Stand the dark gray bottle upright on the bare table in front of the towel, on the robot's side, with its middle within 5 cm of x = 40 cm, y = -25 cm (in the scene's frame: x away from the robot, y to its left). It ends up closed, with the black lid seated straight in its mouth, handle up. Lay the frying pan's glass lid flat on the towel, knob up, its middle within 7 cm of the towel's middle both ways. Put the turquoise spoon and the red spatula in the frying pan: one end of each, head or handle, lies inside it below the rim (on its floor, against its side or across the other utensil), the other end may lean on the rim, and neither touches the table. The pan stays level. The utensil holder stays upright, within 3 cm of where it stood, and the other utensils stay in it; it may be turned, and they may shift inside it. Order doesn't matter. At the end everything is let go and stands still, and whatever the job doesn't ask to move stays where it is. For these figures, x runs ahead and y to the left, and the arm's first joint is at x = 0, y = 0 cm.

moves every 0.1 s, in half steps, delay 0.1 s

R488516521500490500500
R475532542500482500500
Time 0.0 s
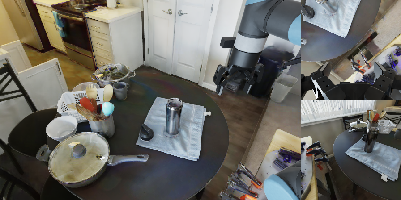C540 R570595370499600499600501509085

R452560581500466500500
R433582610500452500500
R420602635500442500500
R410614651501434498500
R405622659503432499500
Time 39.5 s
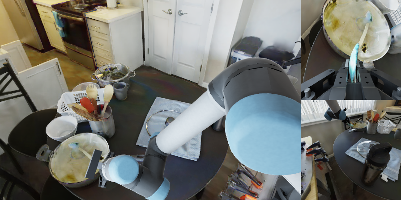C540 R452674347457578545521461590011

R495508502
R496504501
R497500501
hold
hold
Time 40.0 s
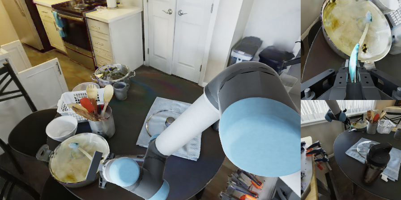C540 R451676348456577545522460589011

hold
hold
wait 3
R501500498500500500540
R501498498500500500540
R501498498500500500540
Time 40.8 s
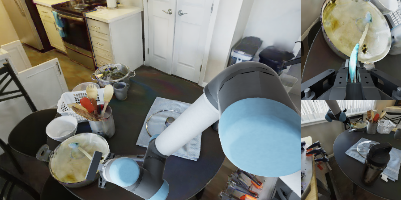C540 R451675348455577545522460589011

R501498498500500500540
R503496497500500500540
R503496497500500500539
R513470488500500500525
R521446478500500500521
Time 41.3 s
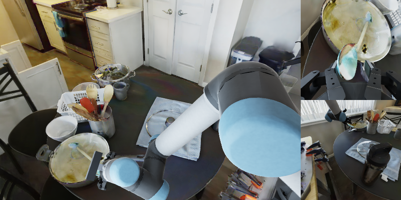C540 R451675348456577546522460589054

R531418466500500500515
R540398459500500500505
R529378485496502501500
R517362512492504504500
R488358564487508506500
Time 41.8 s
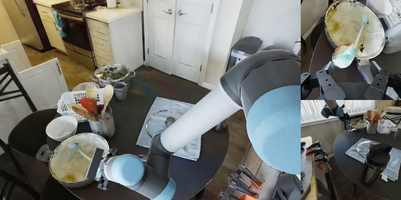C540 R455664344456577545522460589072

R464358606482510509500
R445360642480512510493
R434362663479514512493
R426362673477514511491
R424362679476514513490
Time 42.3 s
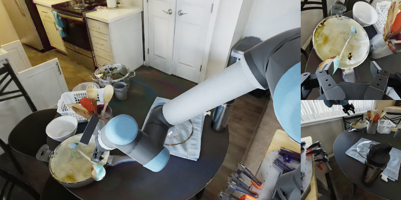C540 R450644359455579541528469591070

R420368684476514513493
R420374688476514513495
R416408695476514513495
R413440703476514513500
R413492705477514511500
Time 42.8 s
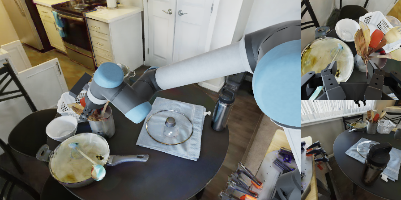C540 R437625387453581534536482592061

R413532705477514511500
R420560688480512510500
R428576674480512508500
R445570637485508505500
R459558604488506504500
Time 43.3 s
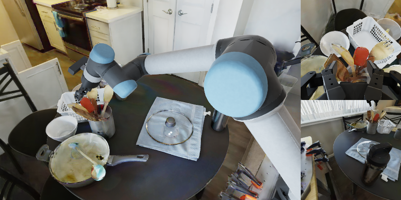C540 R424628415450582529543494590059

R474540567492504504500
R486526540
R493516521
R496510511
R498508506
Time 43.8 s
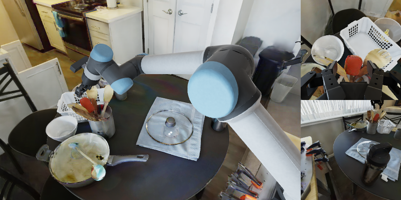C540 R420634425449582527545499589059

R501506504
R501506503
R501504503
hold
hold
